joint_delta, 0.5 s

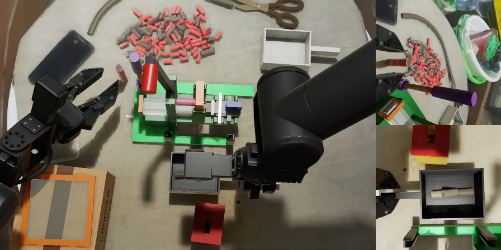R joints -103 -27 141 -124 -101 38 -25, 253 -131 51, 1 4 -100, 97 -24 0, 10. L joints -17 48 -44 -104 36 21 -11, 480 94 92, 56 -64 -52, -76 -65 -1, 36. Camera 176 -3 1005, 20 -4 -98, -20 -98 0

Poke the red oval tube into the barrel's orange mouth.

R500500500500500500500490 L418461461621441452342495
